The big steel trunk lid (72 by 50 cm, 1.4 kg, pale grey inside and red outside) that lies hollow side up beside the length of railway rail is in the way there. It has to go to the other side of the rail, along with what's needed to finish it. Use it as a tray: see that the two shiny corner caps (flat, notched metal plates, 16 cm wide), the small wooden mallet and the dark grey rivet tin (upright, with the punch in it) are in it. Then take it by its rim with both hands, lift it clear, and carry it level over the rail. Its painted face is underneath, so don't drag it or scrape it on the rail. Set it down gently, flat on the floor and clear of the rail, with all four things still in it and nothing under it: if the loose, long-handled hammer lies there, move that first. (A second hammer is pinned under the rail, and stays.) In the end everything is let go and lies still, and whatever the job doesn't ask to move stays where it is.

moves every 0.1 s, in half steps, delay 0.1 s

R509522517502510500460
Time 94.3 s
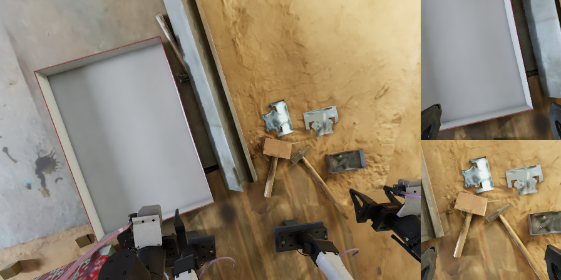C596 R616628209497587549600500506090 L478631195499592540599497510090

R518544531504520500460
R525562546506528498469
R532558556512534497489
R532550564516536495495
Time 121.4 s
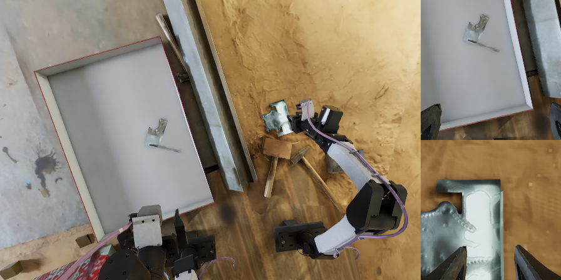C596 R610723265479587545595508530039 L478631195499592540599497510090

R512508505
R510506505
R508504503
R508504503
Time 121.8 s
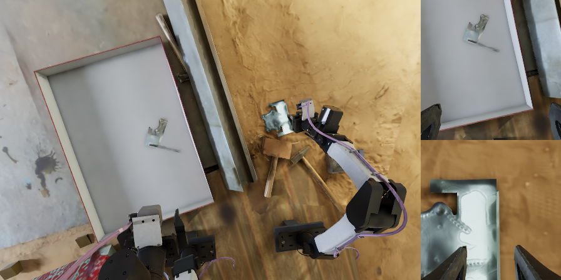C596 R611724265479587546595508529039 L478631195499592540599497510090

R508504503
R508504503
R506504500
hold
hold
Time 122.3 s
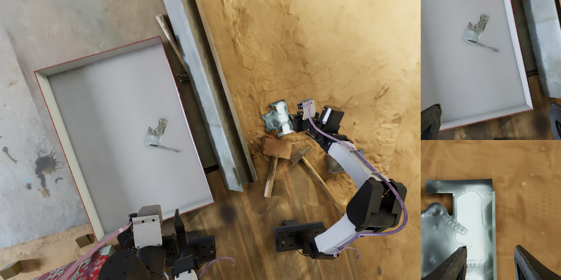C596 R612724266479586546596508528039 L478631195499592540599497510090

hold
hold
hold
R502518500
R504534500502498498500
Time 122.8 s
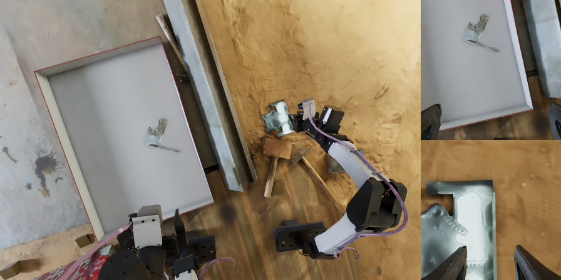C596 R612724266478586546595509529039 L478631195499592540599497510090

R504538500504498496500
R504536500
R504526502
R504524500
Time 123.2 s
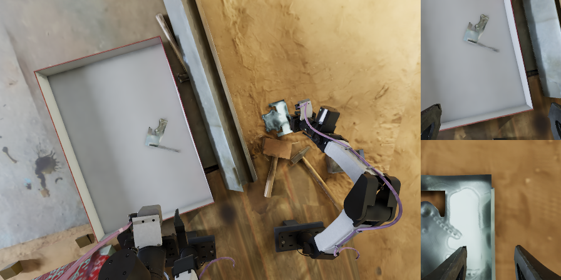C596 R612730266478586547595508529039 L478631195499592540599497510090

R504524496
R504522496
R504518496
R504516498
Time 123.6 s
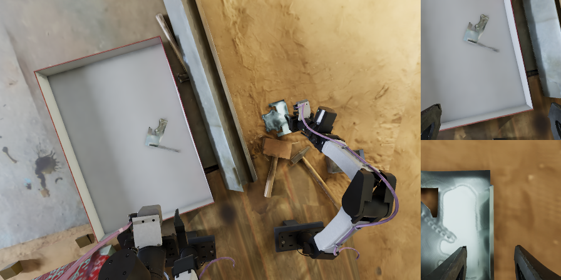C596 R612733266478585548595508530039 L478631195499592540599497510090

R504516498
R504512498
R504508498
R504508496
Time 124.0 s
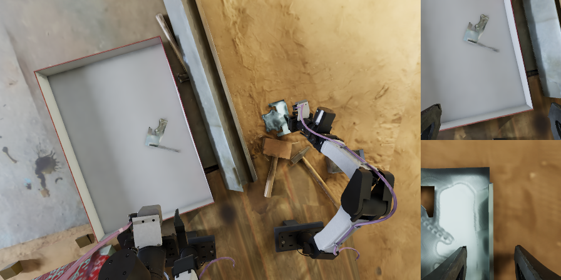C596 R612735266478585548595508530039 L478631195499592540599497510090

R504508496
R504508496
R504508496
R504508496
R504508496
R504508496
R504508494
R504508494
R504508494
R502506494
R502506494
R502504494
R502504494498502500461
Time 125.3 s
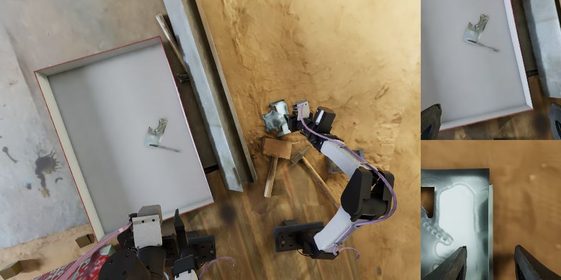C596 R612735267478585549595507530039 L478631195499592540599497510090

R502504494498502500461
R502504494498502498483
R503502492
R503502492
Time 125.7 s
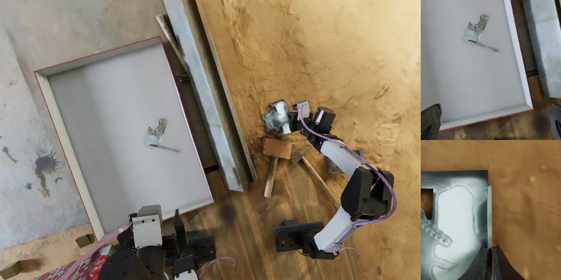C596 R612734267478584549595507530004 L478631195499592540599497510090

R503502492
R503474492
R503448492
R497406490
R489368487
R459342487502496502497
R460360505510494505497
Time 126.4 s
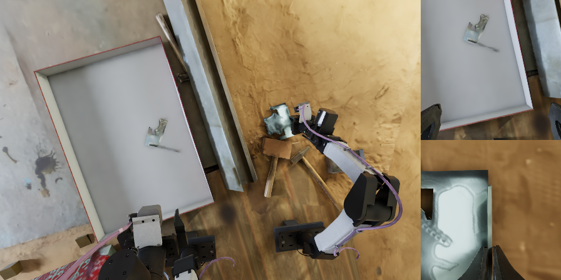C596 R614730263482588544596506528004 L478631195499592540599497510090

R434368495512492507497
R411388476508490507497
R393390456505490508497
R382376462509490509497
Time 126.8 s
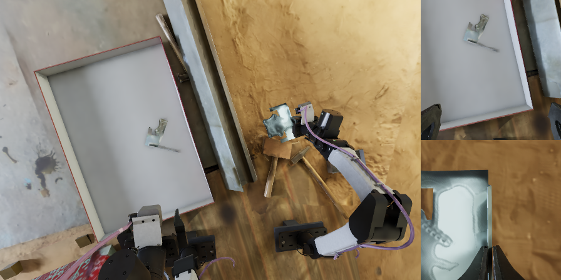C596 R606717259481588544595504532004 L478631195499592540599497510090

R382366470513492509497
R388368470513494509497
R390374464511494509497
R424404475507498509497
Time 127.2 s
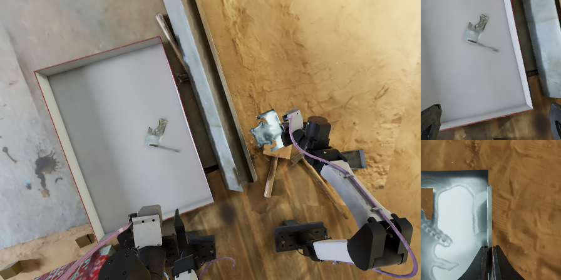C596 R588704253478587544592504539004 L478631195499592540599497510090

R459430485505500508497
R484450495505502508497
R494454500505504508497
R492452503507502509497
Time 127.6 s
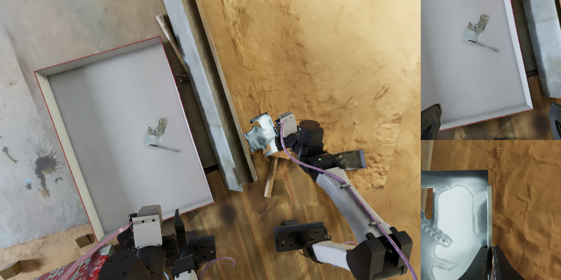C596 R581699250477587544591503541004 L478631195499592540599497510090

R490450503507502509497
R490452505509500509497
R490460505509500509497
R490476503506498506497
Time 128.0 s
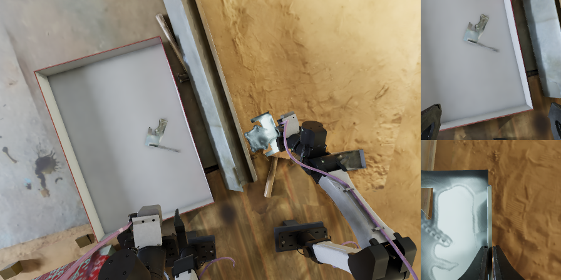C596 R581695250477586546592504540004 L478631195499592540599497510090

R492494501
R496504500
R498504502
R498504502
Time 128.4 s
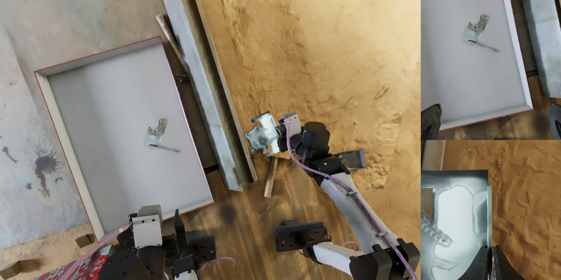C596 R581693250474585547591506540004 L478631195499592540599497510090

hold
hold
hold
hold
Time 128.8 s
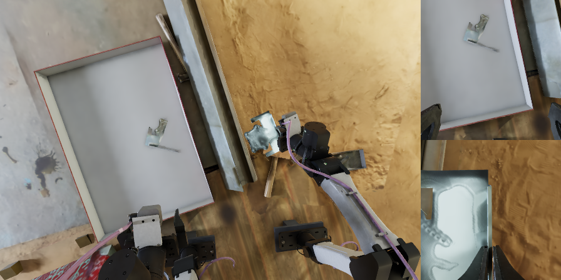C596 R580693250474584547591506540004 L478631195499592540599497510090

R500504500
R500504500
R502504500
R479490488
R456474477500496500497
R436466465500494500497
R423460459500494500497
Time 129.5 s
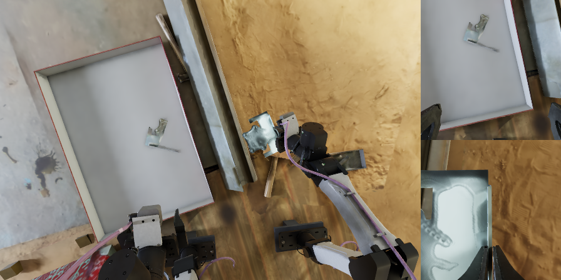C596 R577693249473584546591506542004 L478631195499592540599497510090

R427456459502496498497
R431466459502498498497
R433476457502500498497
R435482457500500498497
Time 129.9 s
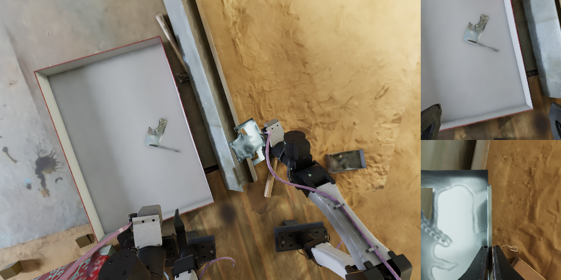C596 R562688243469584545588506548004 L478631195499592540599497510090

R435484457502500498497
R433480461502500498497
R432480463504500498497
R432480465504500498497
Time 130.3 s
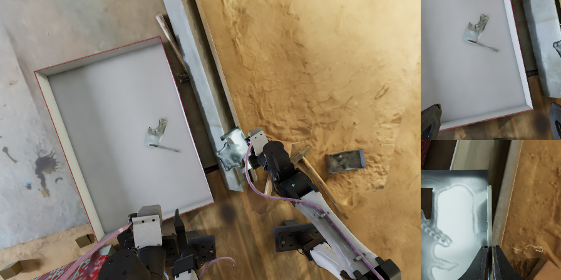C596 R549689235468584543585506552004 L478631195499592540599497510090

R430478467506500500497
R430478473
R426480475506502500497
R423484479506500500497
